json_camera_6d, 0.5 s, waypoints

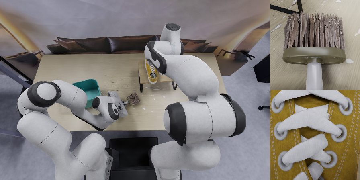R 168 -171 927, -3 44 90, 94 -30 18, 69. L -86 105 1087, 51 11 86, 47 80 -38, 17. Camera 1065, -1 -44 -90
{"right": {"position": [0.168, -0.171, 0.927], "rotation": [-0.346, -0.845, 0.409, 0.938, -0.298, 0.178], "gripper": 0.069}, "left": {"position": [-0.086, 0.105, 1.087], "rotation": [0.726, -0.590, -0.353, 0.467, 0.800, -0.378], "gripper": 0.017}}

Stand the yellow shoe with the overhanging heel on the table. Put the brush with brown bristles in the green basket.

{"right": {"position": [0.168, -0.170, 0.926], "rotation": [-0.339, -0.847, 0.410, 0.941, -0.296, 0.166], "gripper": 0.028}, "left": {"position": [-0.087, 0.108, 1.081], "rotation": [0.744, -0.576, -0.340, 0.444, 0.805, -0.392], "gripper": 0.000}}
